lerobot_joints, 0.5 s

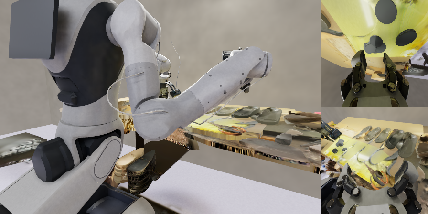R joints -106 -69 149 -117 -13 -47 76, 352 -444 193, 88 37 -30, 37 -93 -5, 126. L joints -3 -96 26 -60 13 -33 -63, 494 -14 70, 22 12 -97, -96 20 -19, 48. Camera -410 -588 235, 83 54 -17, 54 -84 -1
{"right_j1.pos": -106.3, "right_j2.pos": -68.7, "right_j3.pos": 149.4, "right_j4.pos": -117.3, "right_j5.pos": -13.3, "right_j6.pos": -47.2, "right_j7.pos": 75.6, "right_grip.pos": 100, "left_j1.pos": -2.7, "left_j2.pos": -96.0, "left_j3.pos": 26.2, "left_j4.pos": -60.1, "left_j5.pos": 12.5, "left_j6.pos": -32.6, "left_j7.pos": -62.9, "left_grip.pos": 38}

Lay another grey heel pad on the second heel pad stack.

{"right_j1.pos": -106.3, "right_j2.pos": -68.7, "right_j3.pos": 149.4, "right_j4.pos": -117.3, "right_j5.pos": -13.3, "right_j6.pos": -47.2, "right_j7.pos": 75.6, "right_grip.pos": 100, "left_j1.pos": -0.6, "left_j2.pos": -98.9, "left_j3.pos": 28.1, "left_j4.pos": -57.6, "left_j5.pos": 14.4, "left_j6.pos": -30.9, "left_j7.pos": -63.1, "left_grip.pos": 39}
